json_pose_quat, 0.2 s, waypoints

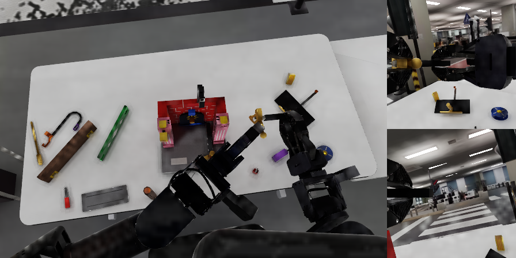R 383 -250 241, 100 4 -3, -4 25 -97, 14. L 356 -148 269, 56 -80 -24, -2 27 -96, 14. Camera 141 58 925, 35 -7 -93, -19 -98 0
{"right": {"position": [0.383, -0.250, 0.241], "rotation": [0.560, -0.451, 0.559, -0.413], "gripper": 0.014}, "left": {"position": [0.356, -0.148, 0.269], "rotation": [0.225, -0.185, 0.764, -0.575], "gripper": 0.014}}

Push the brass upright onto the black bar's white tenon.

{"right": {"position": [0.383, -0.241, 0.243], "rotation": [0.569, -0.454, 0.552, -0.406], "gripper": 0.000}, "left": {"position": [0.354, -0.152, 0.267], "rotation": [0.224, -0.186, 0.765, -0.575], "gripper": 0.000}}
